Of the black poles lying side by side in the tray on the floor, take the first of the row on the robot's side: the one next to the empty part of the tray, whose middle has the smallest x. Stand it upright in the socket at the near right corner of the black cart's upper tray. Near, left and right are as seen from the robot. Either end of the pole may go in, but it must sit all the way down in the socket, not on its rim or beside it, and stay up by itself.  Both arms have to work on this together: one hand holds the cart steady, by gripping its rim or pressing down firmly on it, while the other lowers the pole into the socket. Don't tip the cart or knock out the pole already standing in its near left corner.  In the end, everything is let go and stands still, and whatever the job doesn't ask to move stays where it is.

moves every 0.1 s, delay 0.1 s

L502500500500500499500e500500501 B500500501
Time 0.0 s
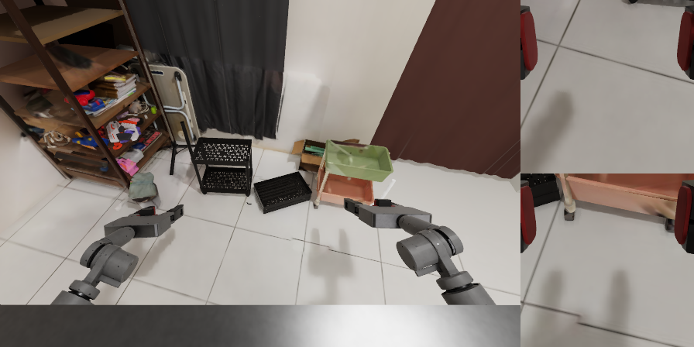C547 R607698387503570572600499496106e612637241 L395714389498568574600501501106e392638239 E500547

R501502498 L511499502500499496500e500500503
R501502498 L520498504499497492500e500500507
R501502499 L528497505498496489500e500499510
R501502498 L537497506498495486500e501499512
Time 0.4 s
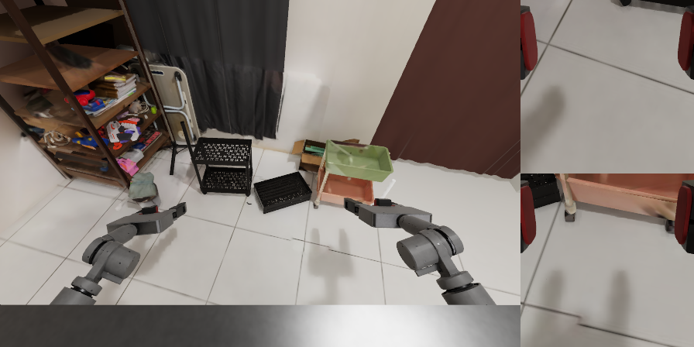C547 R607698388503569572600499496106e612637241 L401713391502569573599491506106e392638242 E500547

R501501498 L544496506497494483500e501499515
L551494505496494480500e501498518
L557492503494493479500e502497520
L562491501492492478500e503496523
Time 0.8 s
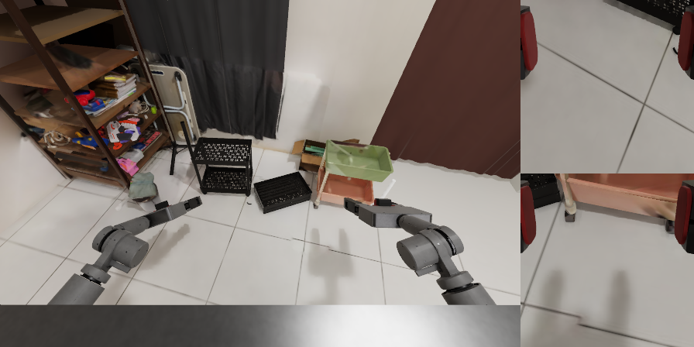C547 R607698388503569572600499496106e612637241 L419711393512570570594468515106e393637248 E500547

L567489498491492477500e503495525
L567488494489492478500e503494524
L568487490488492478500e504493526
L568486485486492479500e503492525
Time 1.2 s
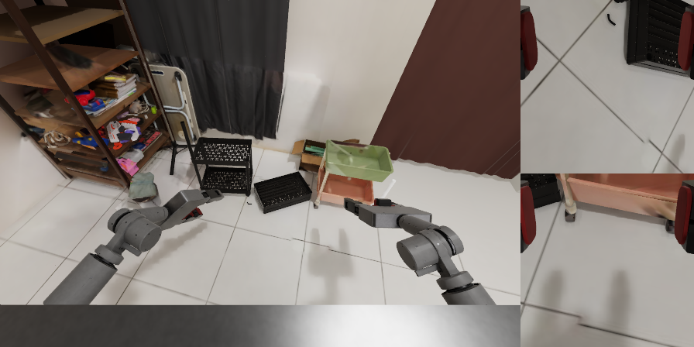C547 R607698388503569572600499496106e612637241 L447706392528573562575443533106e395635259 E500547

L566485480485492481500e504490527
L562485475484492483500e504489526
L558485472483493485500e504488526
L552486468482493487500e504487525
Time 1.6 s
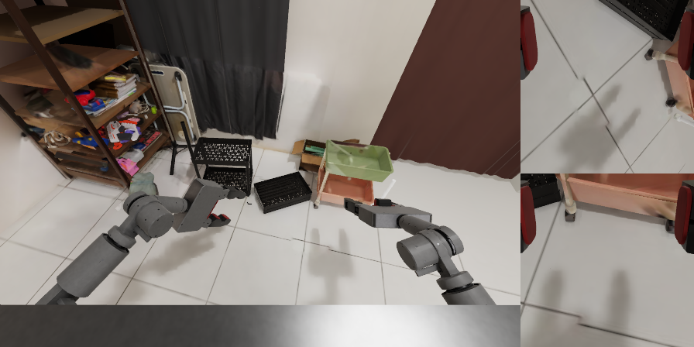C547 R607698388503570572600499496106e612637241 L474700383542576549552436556106e397631270 E500547

L546487465482493489500e504487524
L541489463482493491500e504486522
L534490463483493494500e504486521
L527491464484494496500e504486520
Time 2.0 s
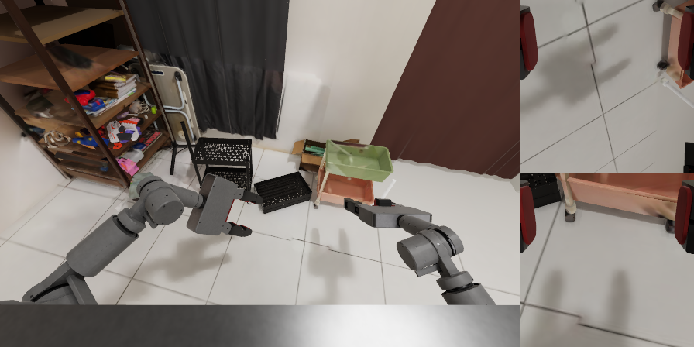C547 R607698388503570572600499496106e612637241 L495695367550581531534449579106e399625281 E500547

L521493466485495497500e503487517
L516495467486495499500e503488515
L512496471488495500500e503489513
L508497475490496500500e501492510
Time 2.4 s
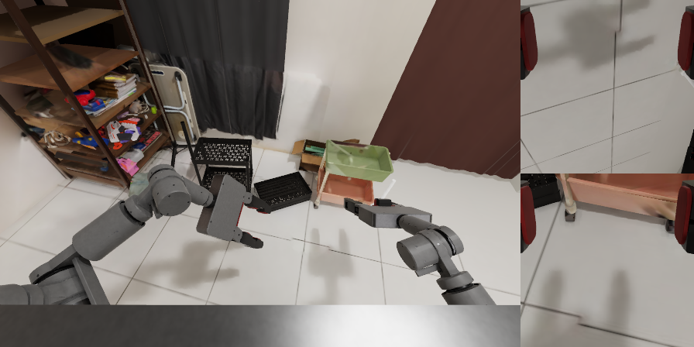C547 R607698387503570572600499496106e612637241 L501692355550584520527464589106e401620287 E500547

L505498480493496500500e500494507
L503499485495497501500e500496505
L501500491497499501500e501497504
L501500496e500499501
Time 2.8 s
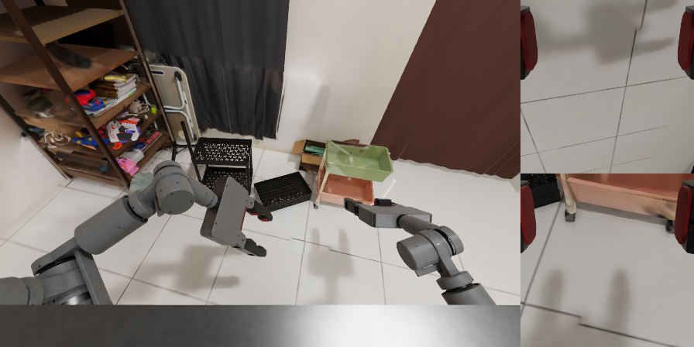C547 R607698387503570572600499496106e612637241 L503692348548587514523473594106e401617290 E500547

L501501497
L501501497
L501501498
L501501498
L500501498
hold
R497502501499500501500e499500502
R491509501498502504500e497500507
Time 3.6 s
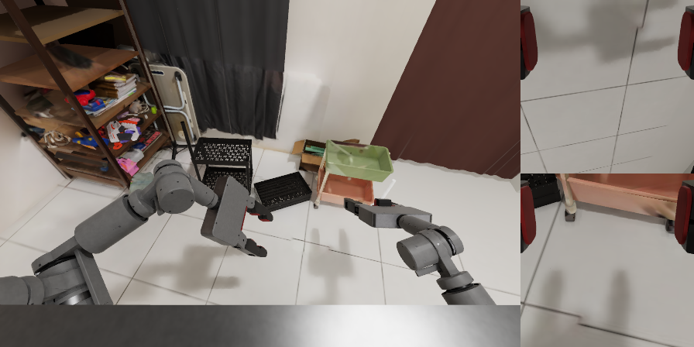C547 R607698387503570572600499496106e612637242 L503691348548587513523473594106e401617290 E500547

R482517502496504507500e495499513
R474524502493506510500e493498520
R467529501491508513500e491496526
R461531501490510515500e489495531
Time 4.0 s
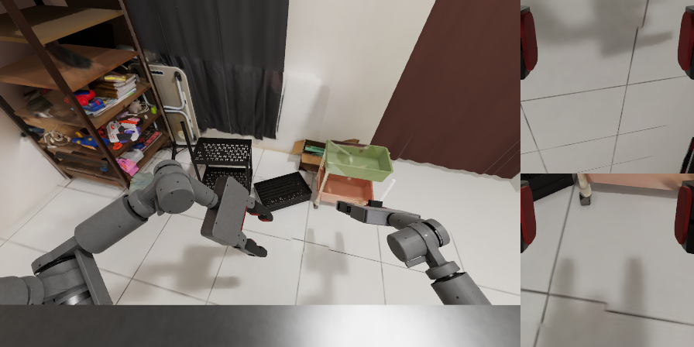C547 R597709388499577564598513487106e609635250 L503691348548587513523473594106e401617290 E500547

R458532498488512515500e487492535
R456531496486514515500e485489539
R458528493485516514500e484485541
R460523490484518513500e484482542
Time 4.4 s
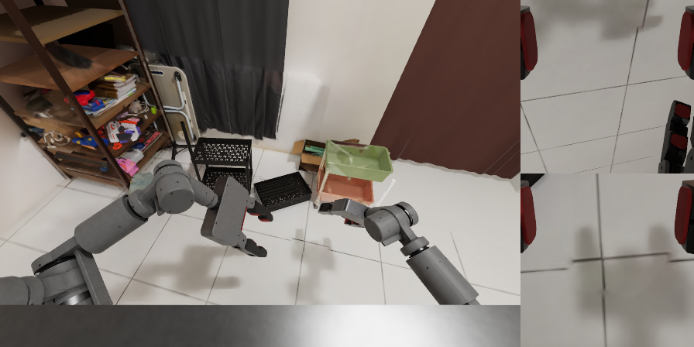C547 R581721386493586550590527466106e604632263 L503691348548587513523473594106e401617290 E500547

R465518488483519511500e483478542
R472514484483520509500e483475540
R478506484484522507500e484473538
R484500484485522505500e484471535
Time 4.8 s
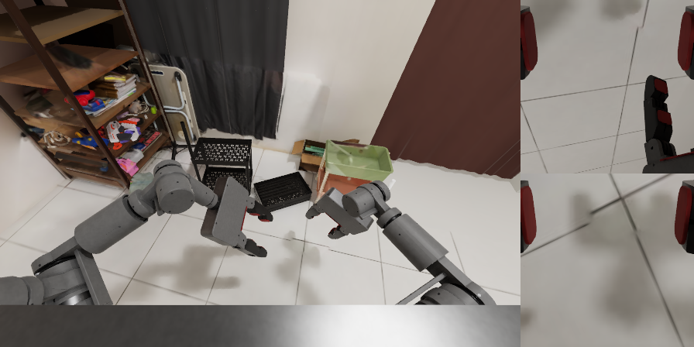C547 R567729379491596527567526431106e596621281 L503691348548587513523473594106e401617290 E500547

R492497483486522502500e484470532
R497492483487522500500e484470528
R501489484488522499500e485471524
R505489484490520499500e488474519
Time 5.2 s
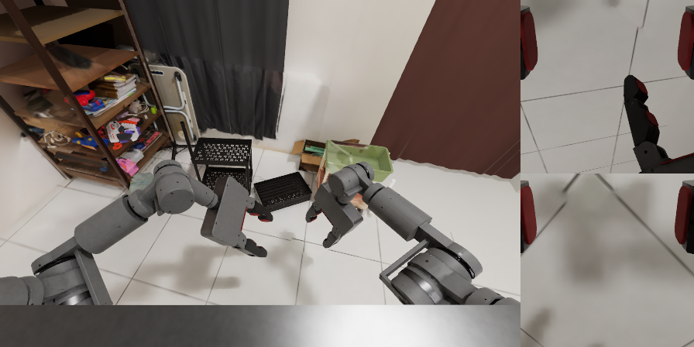C547 R565728372495599512544513411106e591611292 L503691348548587513523473594106e401617290 E500547

R504486488493517498500e492479514
R505487491495514498500e493482511
R504490493496510499500e494486508
R503495496497506499500e495490505
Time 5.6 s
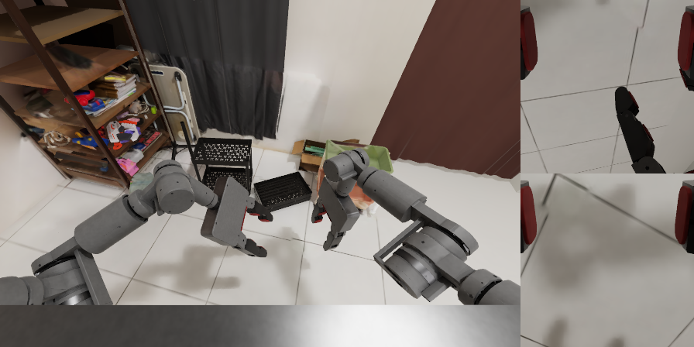C547 R567723367499600502522502402106e587602298 L503691348548587513523473594106e401617290 E500547

R501498498e497495502
Re501501499
hold
hold
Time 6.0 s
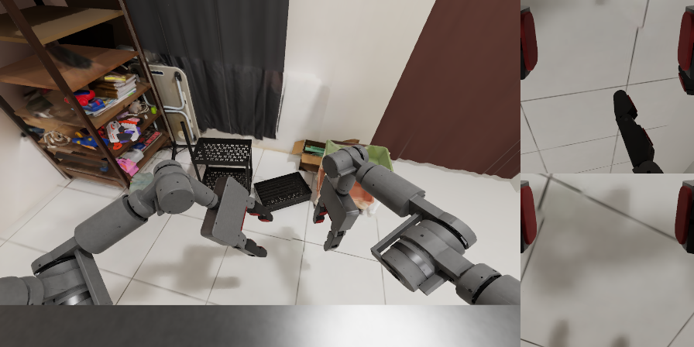C547 R567722366499600500518500402106e585599300 L503691348548587513523473594106e401617290 E500547

hold
R500506500
R500512501
R500513501
R500514500e493494501
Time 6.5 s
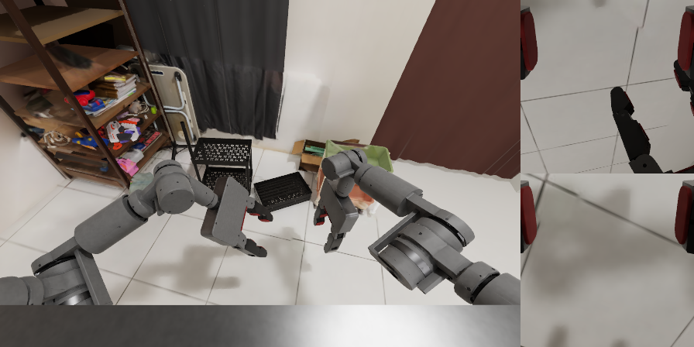C547 R568726365500600500518500402106e583597300 L503691348548587513523473594106e401617290 E500547

R499513501e492494501
R500514500e494496501
R499512502
R499512502
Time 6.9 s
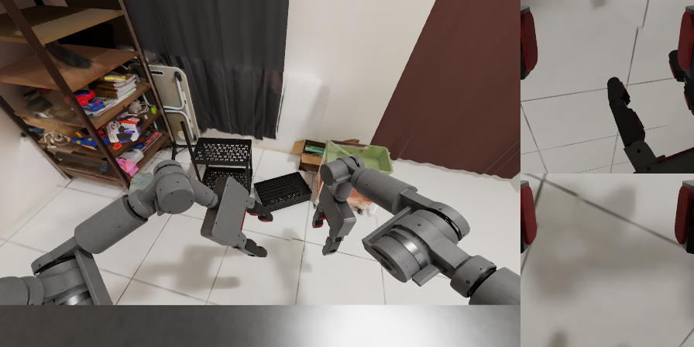C547 R567731365499600500517500402106e580595301 L503691347548587513523473594106e401617291 E500547

R500515501 L500502500e500504501
R500514500e503516499
R503515502e501516495 Le501505502
R501514501 L500497500
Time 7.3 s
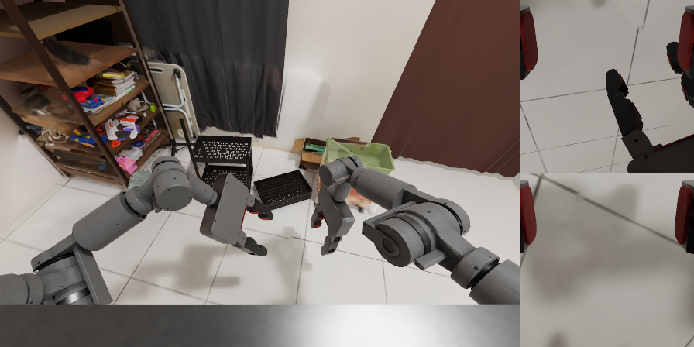C548 R569730364499600501517501402106e583592301 L506686346548587513523473594106e404614291 E500547

R500515501e500513497 Le502505503
R500512500e501510497 L500496500
R501509501 L500497500e501498500
R500507500 L500495500e502501502
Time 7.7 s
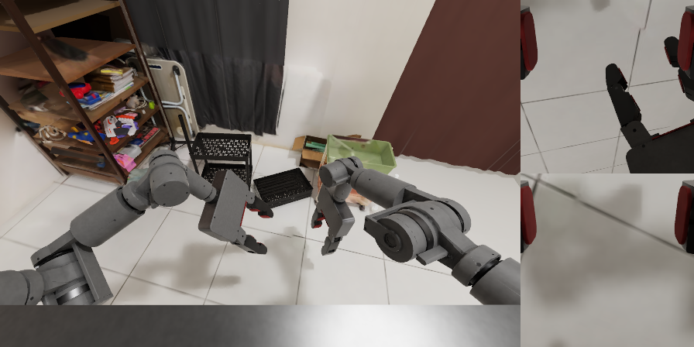C548 R567731364499600500518500402106e582592301 L504682346548587513523474594106e402612292 E500547

R502508502e499506497 L500496500e502500501
R500509500 L500496500
R500508501e499502498 L500497500
R500507501
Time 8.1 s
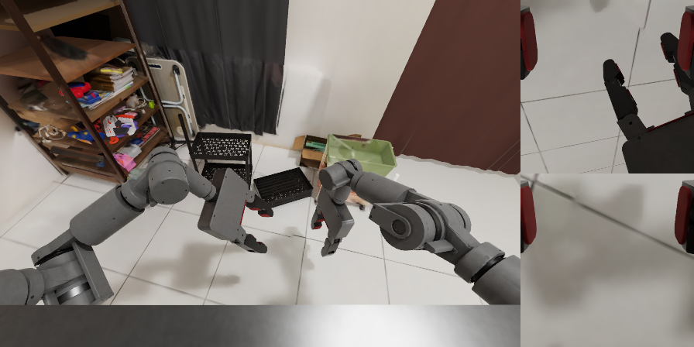C548 R568733364499600500518501402106e583593301 L504681346548587513523474594106e403612292 E500547

R499508500e502509498 Le501503501
R500506500e503507498 Le501500500
R500506500 L500497500
R500505501 L500498500
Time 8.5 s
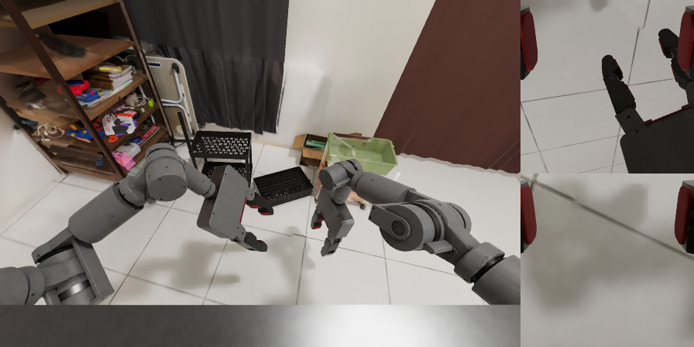C547 R569732364499600501517501401106e584593302 L505677347548587513524474593106e404610295 E500547

R499506501e504499499 Le499497498
R500504500e505495500 L500497499e499493497
R501504500e506491500 L500497500e500492496
R501504500e506487501 L500497500e500491495
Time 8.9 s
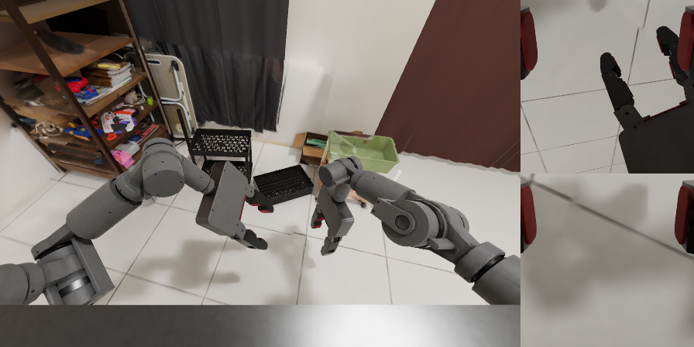C547 R566729369499600500518500402106e582592307 L503673351548587513522473594106e402608299 E500547

R501504501e503496500 L500498500e501497498
R500504500e504495500 Le501497497
R500504499 Le500496497
R499504500 Le500496497
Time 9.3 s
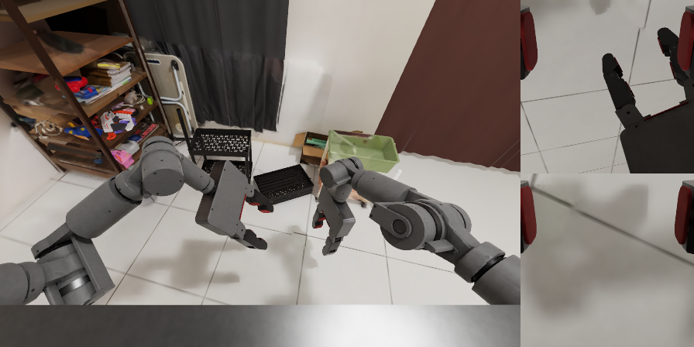C547 R565730360499600500518500402106e580592298 L501672342548587513523474594106e400607291 E500547

R500504500 Le501496496
R500504501e506502499 Le501497496
R501504501e507497499 Le500495495
R501503500e508490500 Le500492494
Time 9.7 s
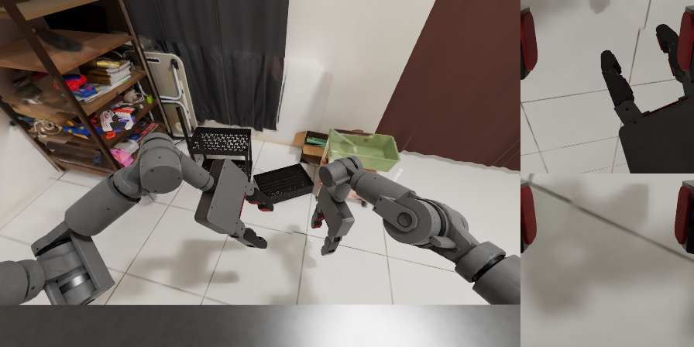C547 R564729360499600500517500402106e580593297 L501670342548587513523474594106e400606292 E500547

R501502500e508486501 Le500491493
Re507485501 L500498500e500491493
Re507484501 Le500491493
Re507484501 Le500491493
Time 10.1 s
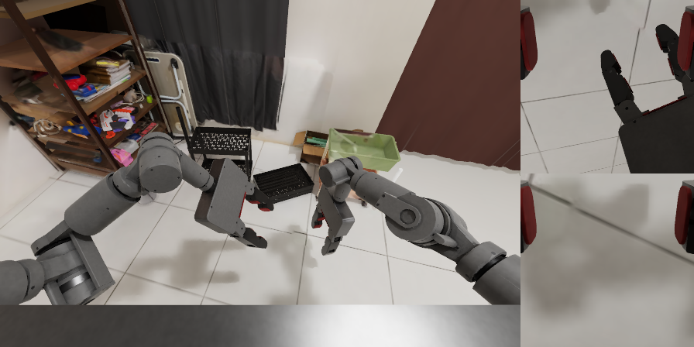C546 R567726371499600500517500401106e582590307 L503666352548587513523474594106e402602303 E500547

Re507485501 Le500491493
Re507485501 Le500491492
R504501500501501500500e493515489
R515500500501504499500e496518488
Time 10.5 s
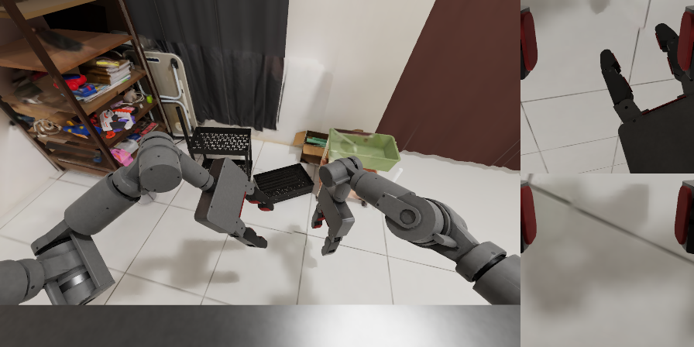C546 R567725371499600501517501401106e582591307 L503666352548587513523474594106e402602303 E500547

R531501498500508498500e506512493
R534500498500509499500e512511495
R541498499500511498500e513514493
R544493500501512498500e514515491
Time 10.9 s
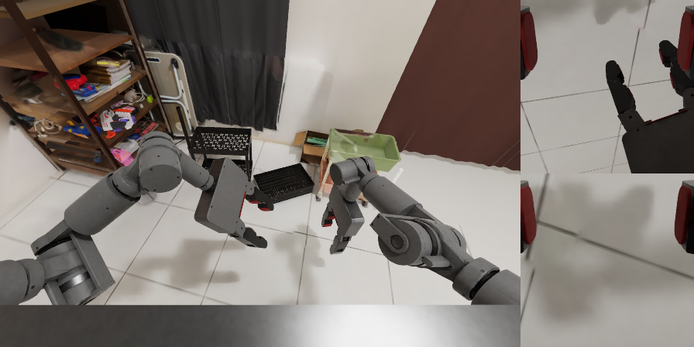C546 R582724372502600502504502400106e585599302 L503666352548587513523474594106e402602303 E500547

R541491499502510498500e515520487
R530489496502507498500e516521484
R518487493502504499500e517521482
R505487489502501501500e517521480
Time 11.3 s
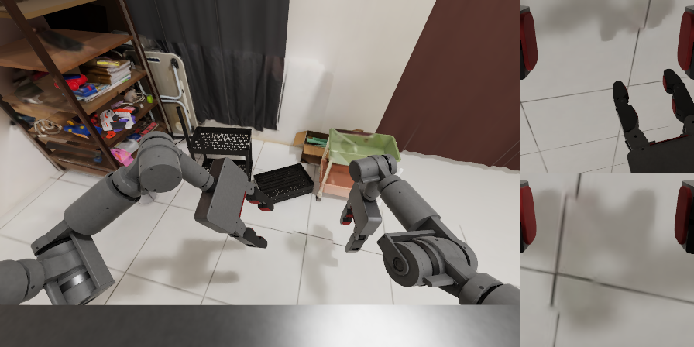C546 R595720371505600504493505400106e590605297 L503666352548587513523474594106e402602303 E500547

R495489483501497501500e516521478
R484491476500493501500e514519479
R474493471499491502500e513517479
R470497465498489502500e512514481
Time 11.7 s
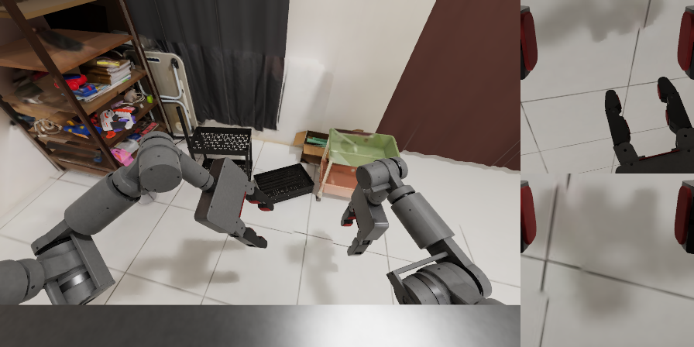C546 R589714362502600506501506400106e597613288 L503666352548587513523474594106e402602303 E500547

R469500461497488502500e510512482
R473501464496490501500e507509486
R480502469496492501500e505506490
R489501481498495501500e504505493
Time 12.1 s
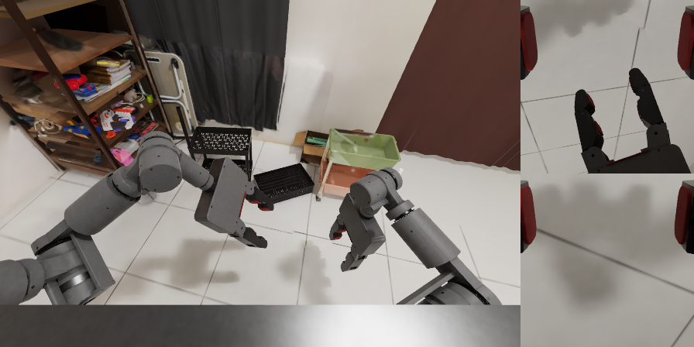C546 R579714349500600502515502401106e600617283 L503666352548587513523474594106e402602303 E500547

R496501492e502503496
R499501498
hold
hold
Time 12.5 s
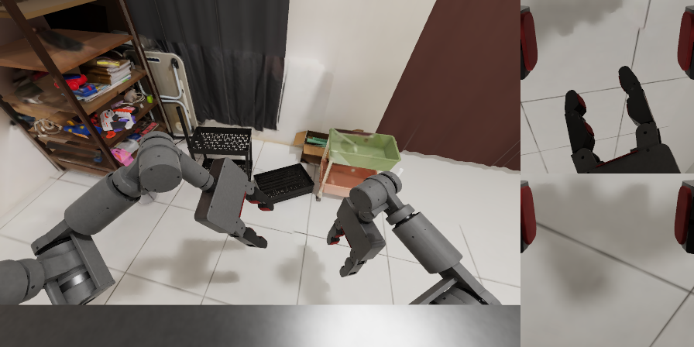C546 R577714345499600501518501402106e601618281 L503666352548587513523474594106e402602303 E500547

hold
B505501501
B510501502
B514502503
B518503503
B520503503
B521504503
